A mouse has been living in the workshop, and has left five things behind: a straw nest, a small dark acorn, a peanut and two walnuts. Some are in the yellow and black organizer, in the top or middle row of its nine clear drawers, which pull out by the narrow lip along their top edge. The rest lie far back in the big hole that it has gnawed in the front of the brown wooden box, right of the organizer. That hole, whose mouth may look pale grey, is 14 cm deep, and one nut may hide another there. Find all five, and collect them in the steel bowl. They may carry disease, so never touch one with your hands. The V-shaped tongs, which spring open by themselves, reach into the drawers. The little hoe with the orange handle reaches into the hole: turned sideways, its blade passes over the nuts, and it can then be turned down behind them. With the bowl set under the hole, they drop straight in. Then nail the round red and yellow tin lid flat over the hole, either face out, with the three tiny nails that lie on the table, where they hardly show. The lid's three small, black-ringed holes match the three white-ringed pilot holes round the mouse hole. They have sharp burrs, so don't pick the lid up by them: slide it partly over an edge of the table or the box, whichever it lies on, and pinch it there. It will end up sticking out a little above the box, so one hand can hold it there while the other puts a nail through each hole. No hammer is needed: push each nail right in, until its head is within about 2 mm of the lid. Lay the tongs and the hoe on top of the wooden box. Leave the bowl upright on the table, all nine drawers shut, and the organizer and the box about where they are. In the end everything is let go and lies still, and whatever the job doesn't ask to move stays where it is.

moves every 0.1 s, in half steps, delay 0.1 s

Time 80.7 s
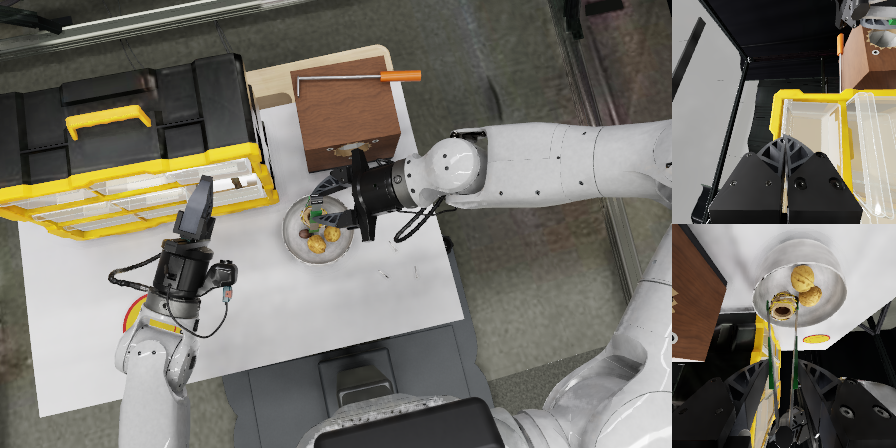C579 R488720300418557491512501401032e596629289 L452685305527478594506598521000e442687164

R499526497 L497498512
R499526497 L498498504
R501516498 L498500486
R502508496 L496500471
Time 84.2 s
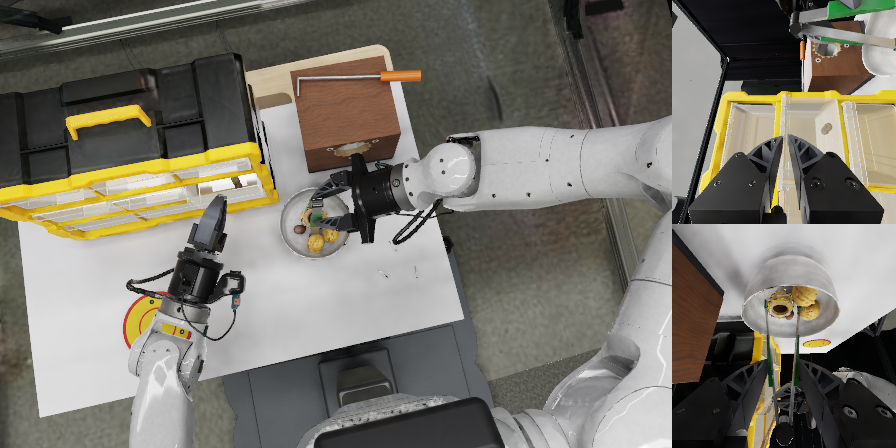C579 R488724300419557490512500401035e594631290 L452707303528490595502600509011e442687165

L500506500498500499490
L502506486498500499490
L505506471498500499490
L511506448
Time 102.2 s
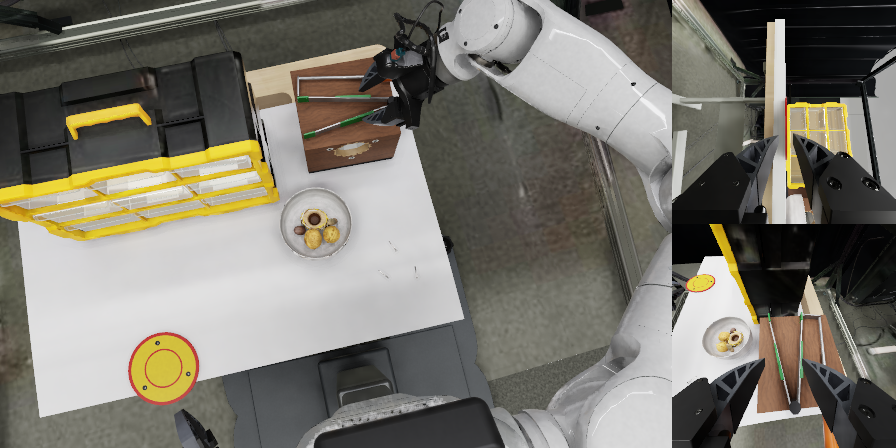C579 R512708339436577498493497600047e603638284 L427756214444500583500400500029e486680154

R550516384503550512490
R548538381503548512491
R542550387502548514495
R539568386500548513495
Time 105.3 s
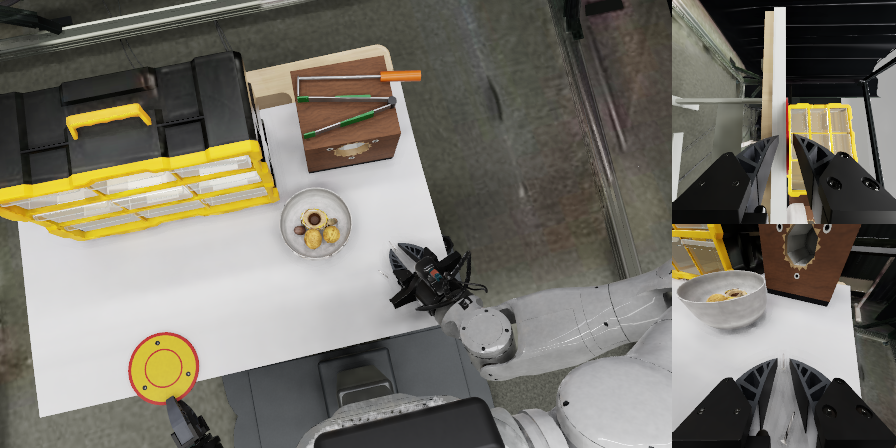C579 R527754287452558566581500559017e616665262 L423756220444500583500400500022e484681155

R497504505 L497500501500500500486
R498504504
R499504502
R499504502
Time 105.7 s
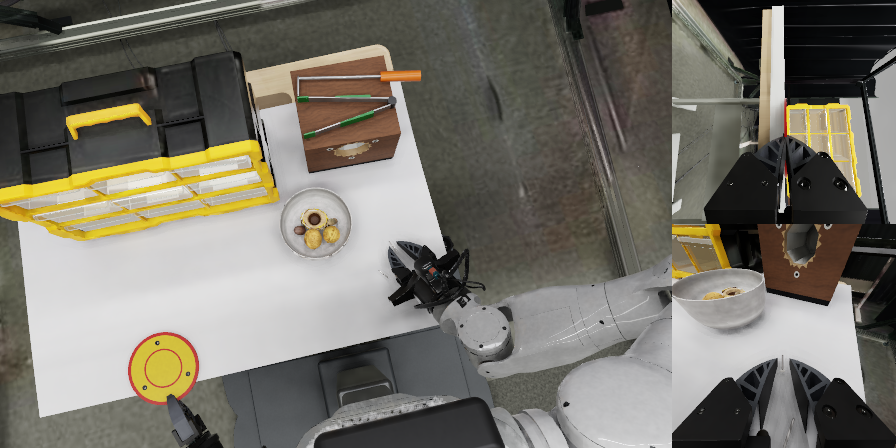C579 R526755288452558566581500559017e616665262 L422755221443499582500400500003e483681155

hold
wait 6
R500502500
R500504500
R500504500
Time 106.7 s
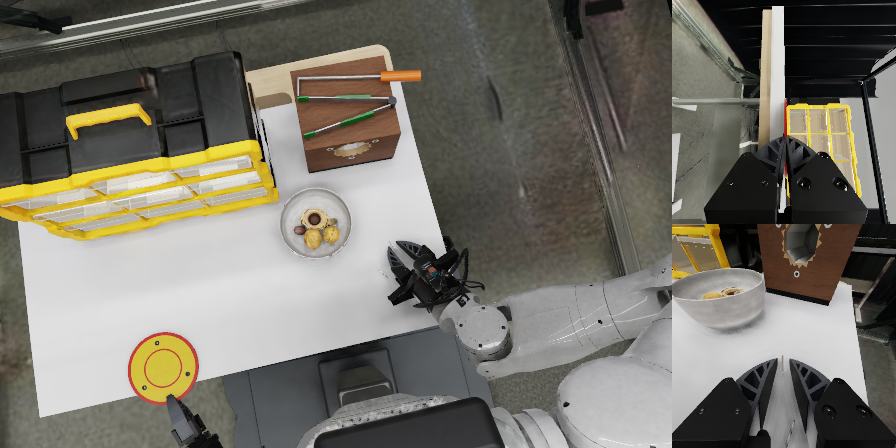C579 R526756289452557566581500559017e615666262 L422755221444500583500400500003e483681155

R501504498
R502504496
R504504497
R504504497
R504504497
R504504497
R504504497
R504504497
R504504497
R504504497
R504504497
R504504497
R504504497
R504504497
R504504497
R504504497
R504502495
R504502495500500500495
R504504495500500500495
R504504497498500499495
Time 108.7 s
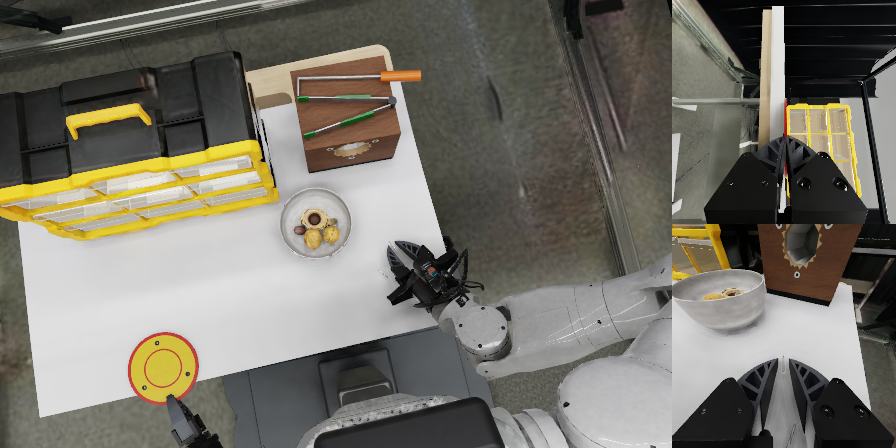C579 R526756289451557566581500559014e615666262 L422755221444500583500400500003e483681155

R504504497498500499495
R504502497499500497495
R504504495499500497495
R503504495498500499495
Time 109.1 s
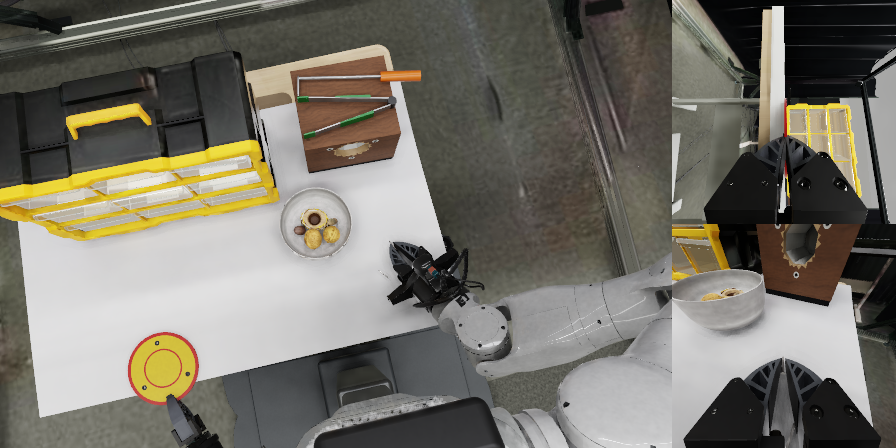C579 R526756289452557566581500559005e615666262 L422755221444500583500400500003e483681155

R503502495
R503502495
R503504495
R502504496500500500507
R502502496
R504504495
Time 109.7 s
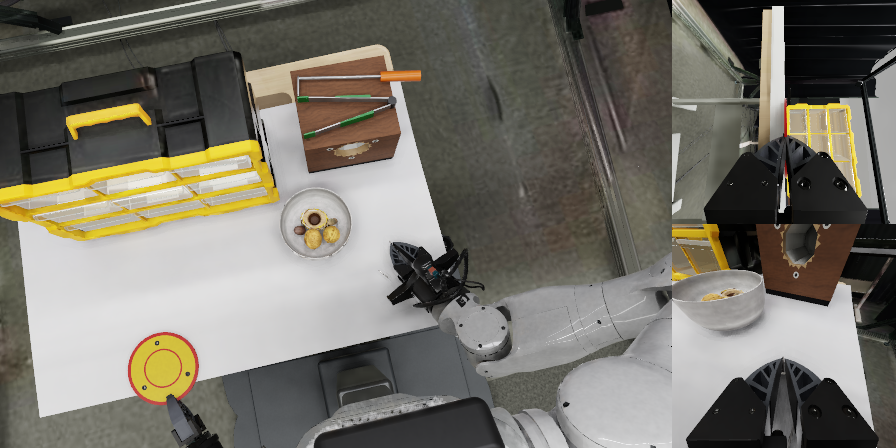C579 R526756289451557567581501559004e615666262 L422755221444500583500400500003e484681155

R504504495
R504504495
R504502497
R504504497
R504504497
R504502497
R504502497
R504502497
R504504497
R504504497
R504502497
R504502497
R504502497
R504502497
R504488497 L501486498
R504472497 L500470496
R490454513499508502500 L500452500501506507498
R480448524496514503500 L498444510499512515498
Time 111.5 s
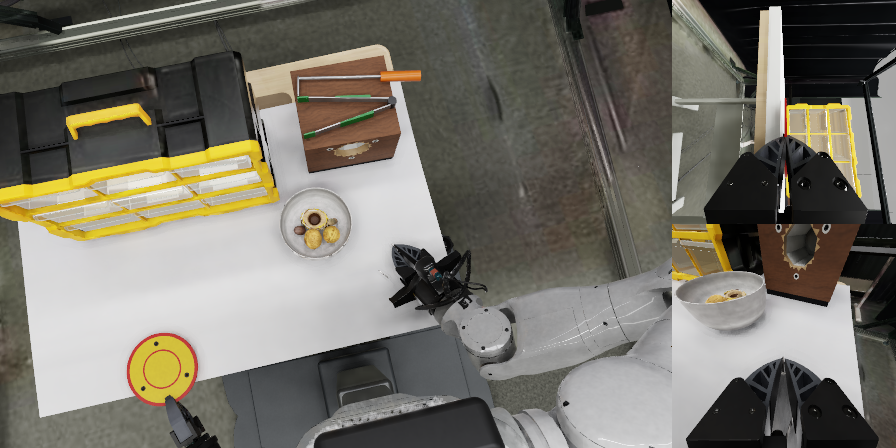C579 R527753288453558566581500558004e616665262 L422752220444501583500400501003e484678153

R460444543490532511500 L492430531496528531498
R447446557486548516500 L488416545492542545498
R435452558488542525500 L481402553492552554498
R441464554491534533500 L482398558491554556498
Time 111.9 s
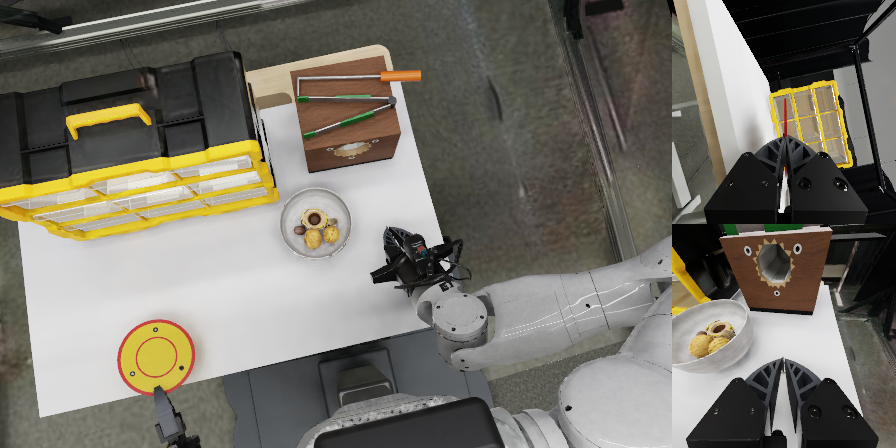C579 R521745295467562571593510535004e612667265 L421739227465495594525403504003e478673147

R462480548495524544500 L483398563490556557498
R468488540498514555500 L490400564490558557498
R485500537500512555500 L493402572492556554498
R489502537500512555500 L498406579493556552498e401472499
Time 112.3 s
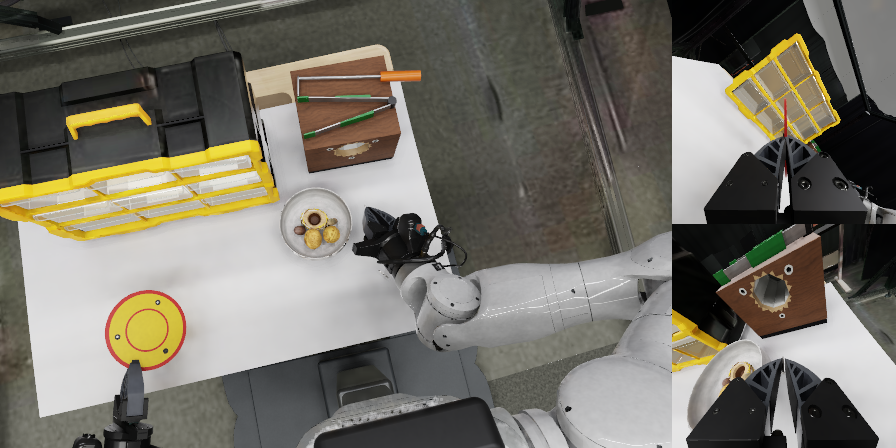C579 R511741304454550573585549519004e610670264 L417718242511499599564423493003e456666141

R492504531500510547500 L507404596493556543498e396482515
R494502531500510538500 L509404608494552535498
R492500523501508527500e499526469 L521404619495554533498
R492498516502504519500e499526469 L528410619495554533498
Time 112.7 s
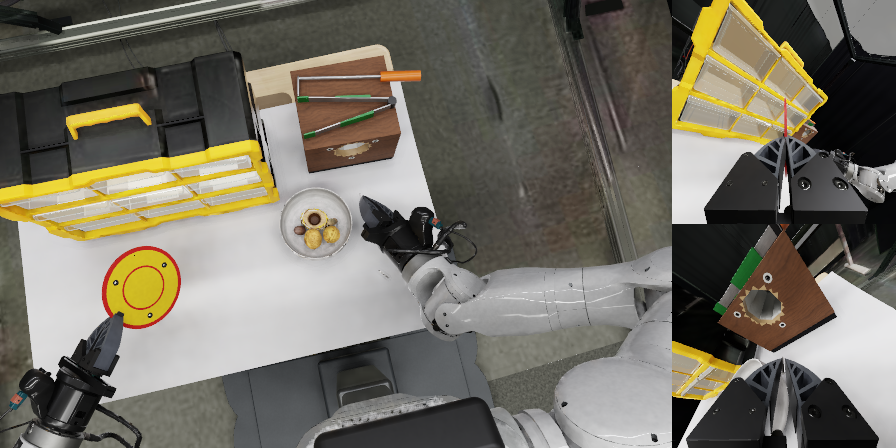C579 R509742309447538576570570514004e611673261 L417703259541512591575439474003e437662145

R495496511500502509500 L552408609495556533498
R498496508 L572410596492556531498
R497494505 L602414570488552525498
R496492505e501510485 L621420548486546520498
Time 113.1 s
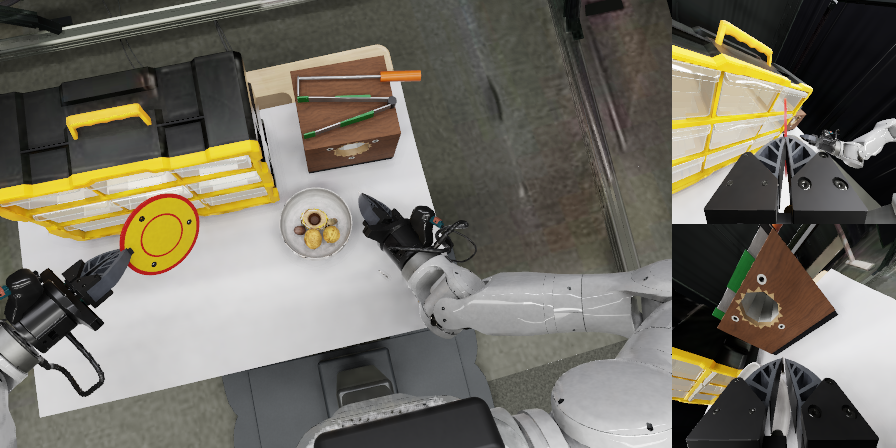C579 R509743310446536576566574513004e611675257 L427687280566531569573452451003e412655161

R496492505e502510481 L634428530487546518498e433450586
R499494506 L637430525487544518498
R497492505 L635442528485544517498
R496494505 L634456530484546519498
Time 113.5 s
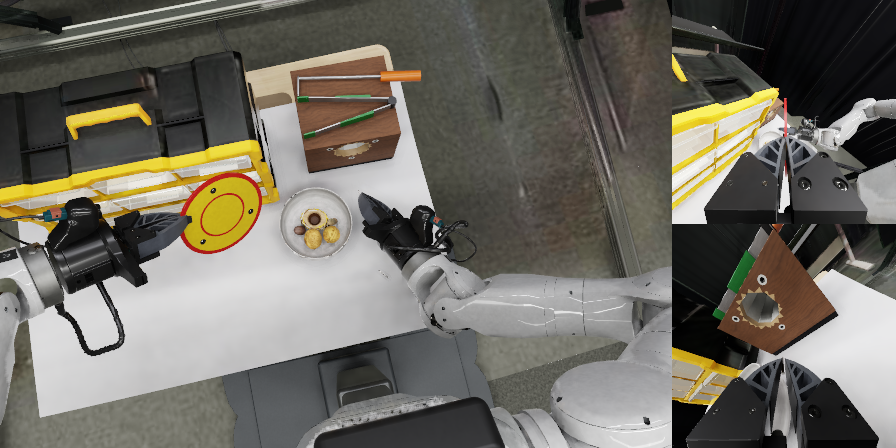C579 R509743310446536576566574513004e612676255 L453674287578546543562453437003e398641181

R496494503 L613486538492544531498
R498494504e501508485 L598510542500542542498
R498494504e501510483 L586530547504538544498
R499494506 L582540552507538545498
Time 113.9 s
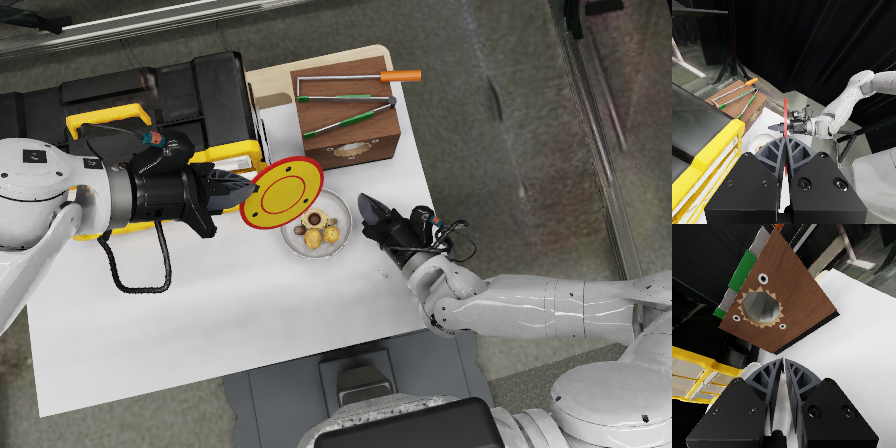C579 R509743310445536576566574513004e612677254 L474671297573565520552465422003e397609212

R496492505 L578550550506536543498
R496494505 L578552550506536543498
R496494505 L576556549507536541498
R497494505 L576554549507534541498
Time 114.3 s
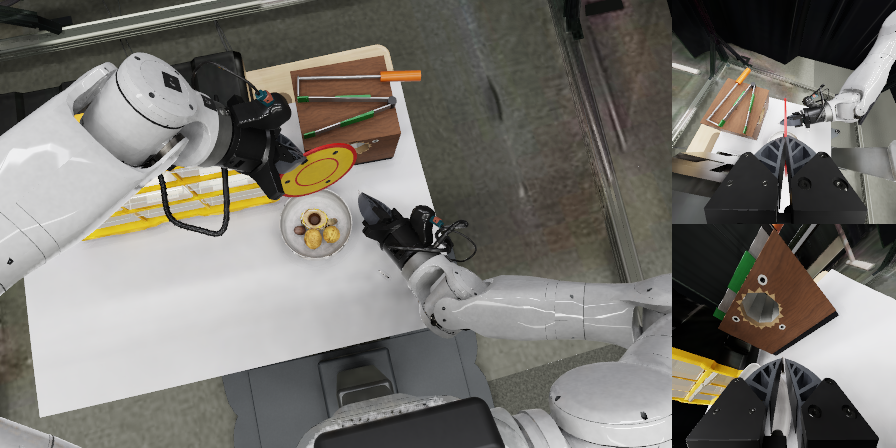C579 R509743310446536576566574513004e612678252 L490681311550586509537488408003e417596242

R498494504e500508487 L568550539505530536498
R498494504e501508485 L562544534505528531498e596508572
R497494505 L543534522502520523498
R497492505 L534524512502514514498
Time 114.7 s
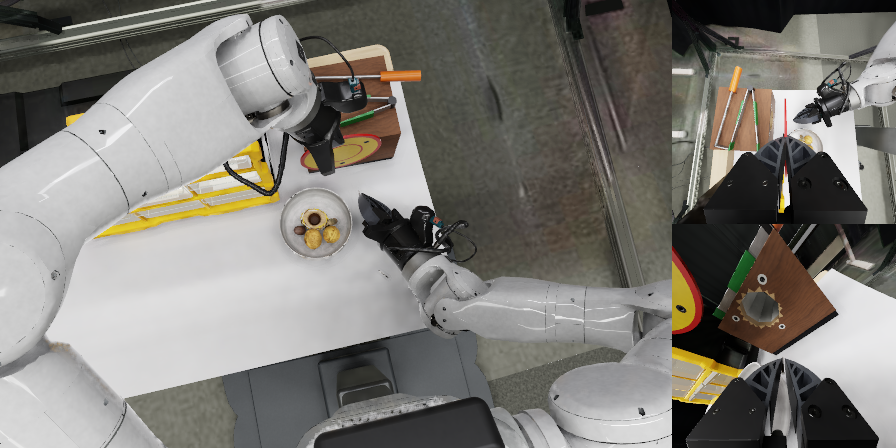C579 R509743310446536576566574513004e612678251 L502690319530595506522499402003e435594257

R497494505 L514512502501506507498
R497494505 L506504496
R497494505 L502500496
R498494504 L502500496
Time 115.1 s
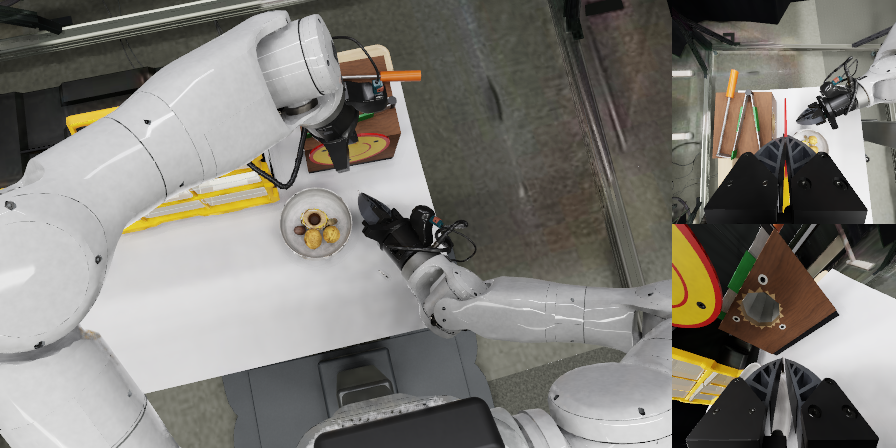C579 R509742310446535576566574513004e612678251 L503691320527596506519501402003e440595260

R498494504 L500500496
R497494505 L501500494
R497494505 L501500494
R497494505 L501500494
R497494505 L501500494
R497494505 L501500494
R498496504 L502500496
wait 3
L503516504
L506534507
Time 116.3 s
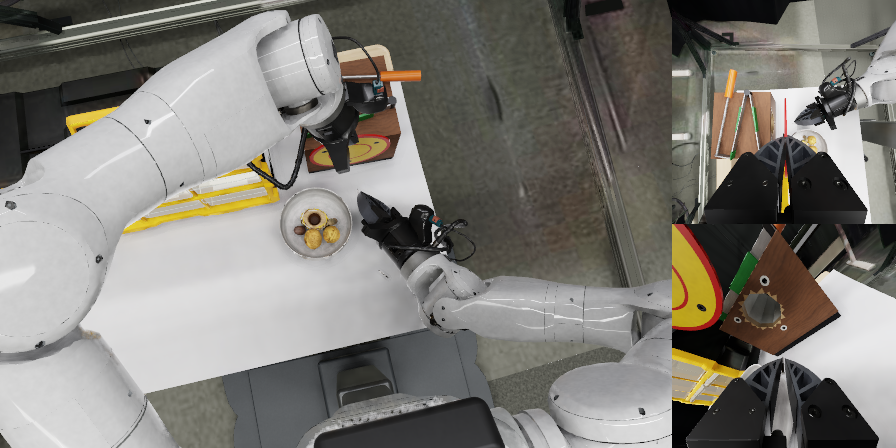C579 R508742310446535576566574513004e612678251 L504692320528596506519500402003e440596260

L507566512
L509588518
L508588517
L507576514
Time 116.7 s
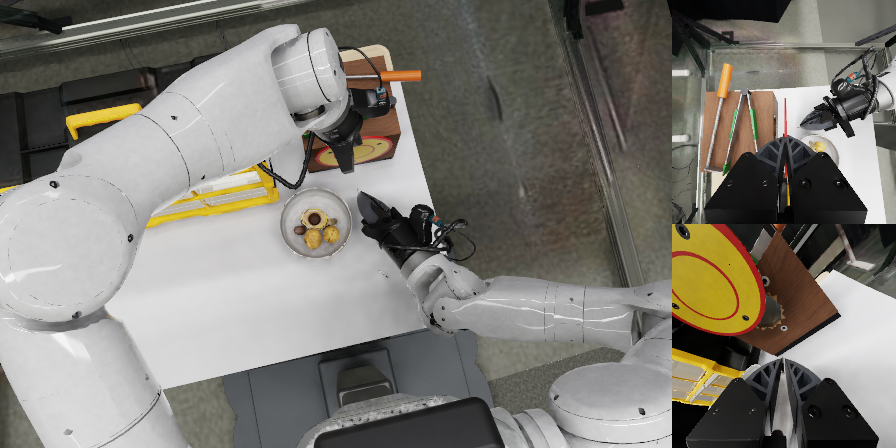C579 R508742310446535576566574513004e612678251 L506706324528596506519500402003e443604265

L502560514
L501550512
L498540513
L497534512
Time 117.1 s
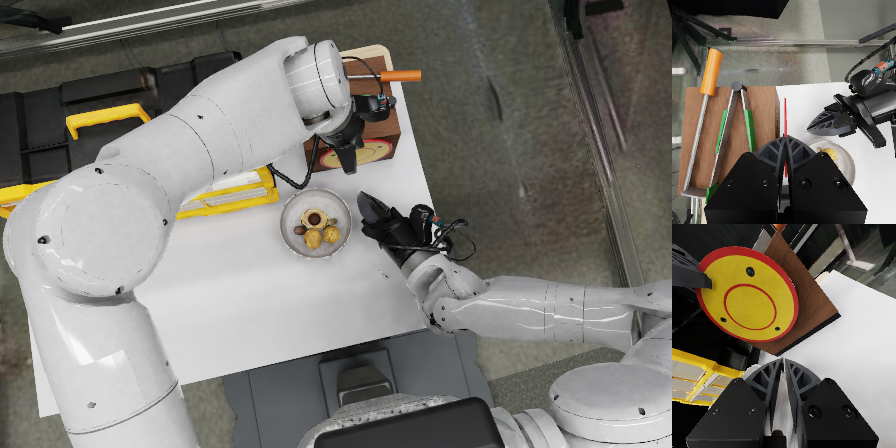C579 R508742310446535576566574513004e612678251 L507715327528596506519500402003e446610269

L495520506
L497508501
hold
hold
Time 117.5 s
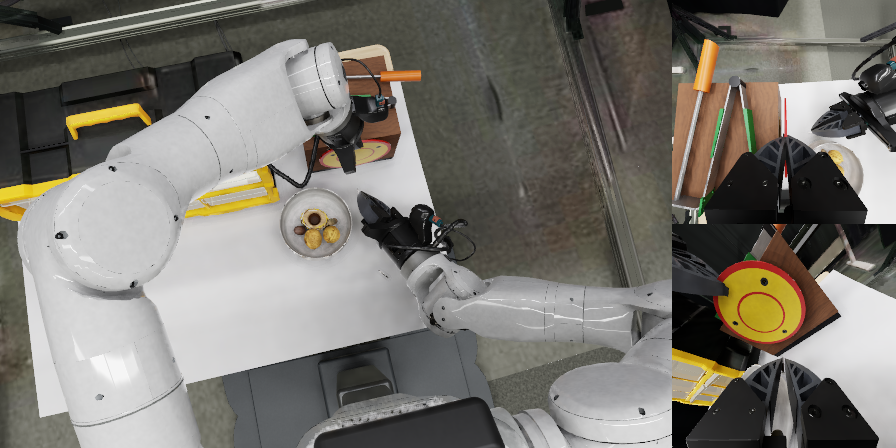C579 R508742310446535576566574513004e612678251 L506718328528596506519500402003e447613270

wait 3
L496502505
L494500508
L493500510
L496500509
L497502505
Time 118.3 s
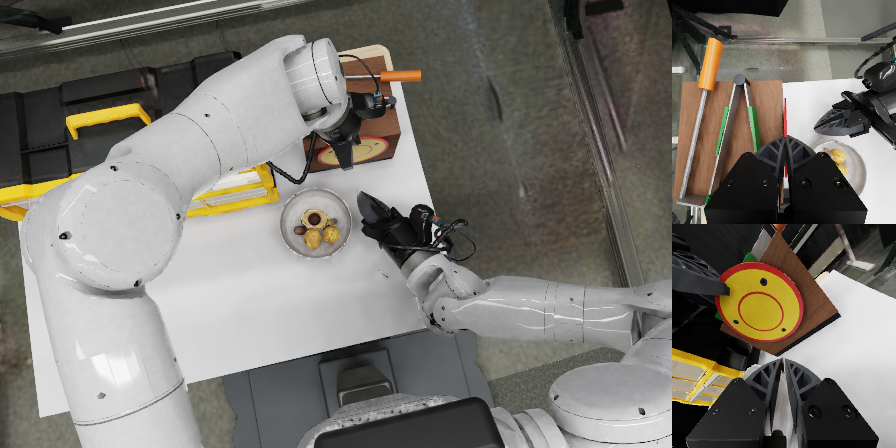C579 R508742310446535576566574513004e612678251 L505718329528596506519500402003e448613270

Le511492501
Le511492501
L498498504
L501496503
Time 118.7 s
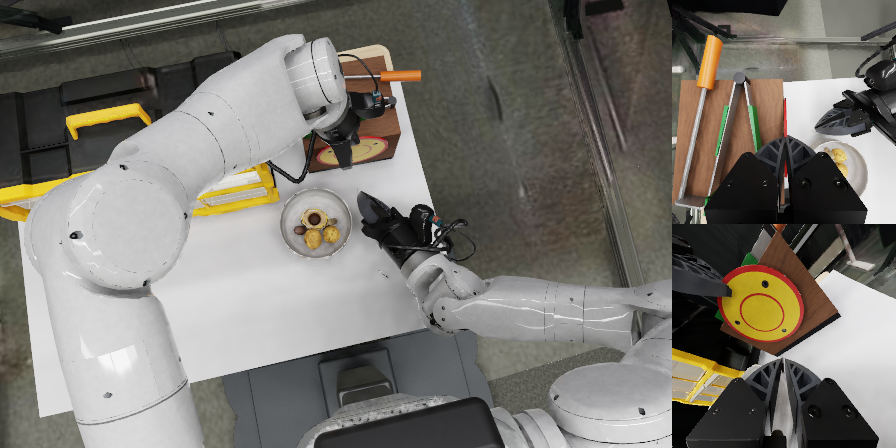C579 R508742310446535576566574513004e612678251 L505719330528596505519500402003e449613270

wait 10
R499500511
R498500523
R494496535
R493496543
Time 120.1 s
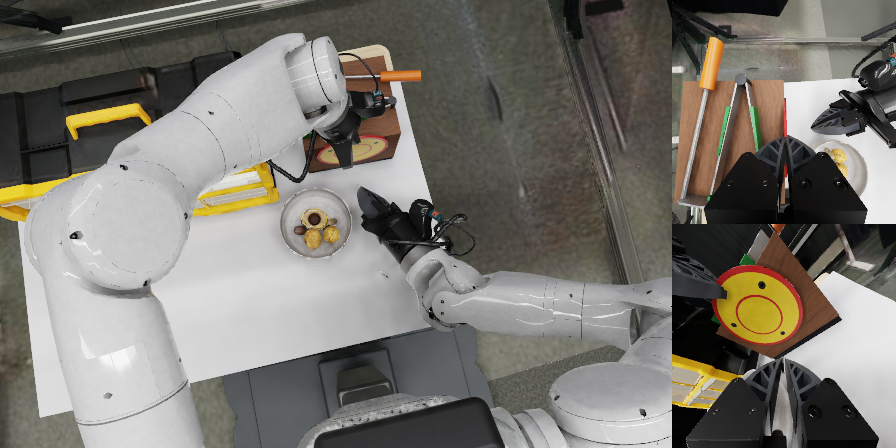C579 R508742314446535576566574513004e611679252 L505718330528596506519500402003e449613270

R493496539
R494498531
R495500520
R497500516
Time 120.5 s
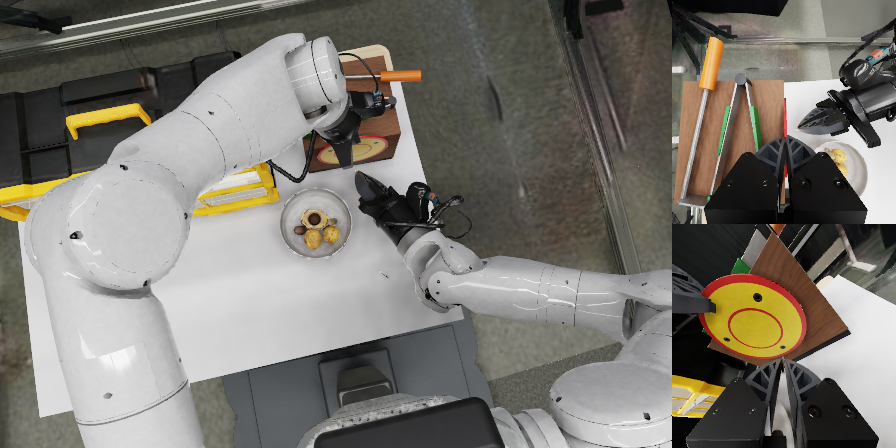C579 R507742321446535577566574513004e610679254 L505718330528596506519500402003e449613270

R497500507
hold
hold
hold
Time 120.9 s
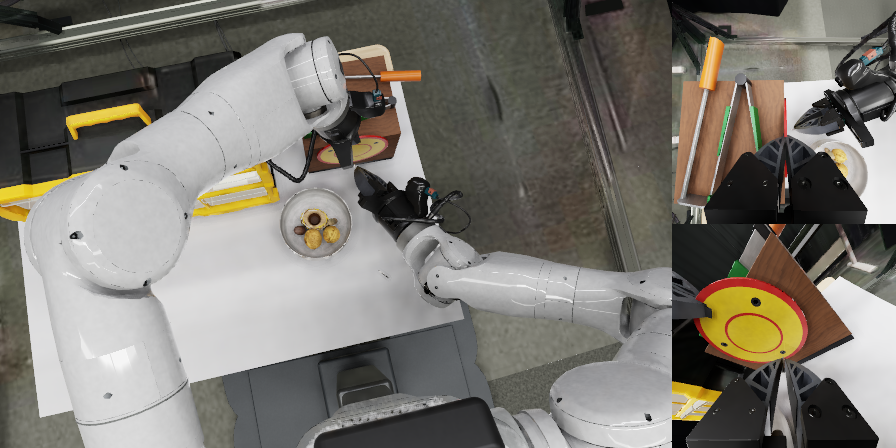C579 R507742322446535576566574513004e609679255 L505718330528596506519500402003e449613270

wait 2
R497500501
R498500504
R497500505
R497500505
R498500504
R500500504
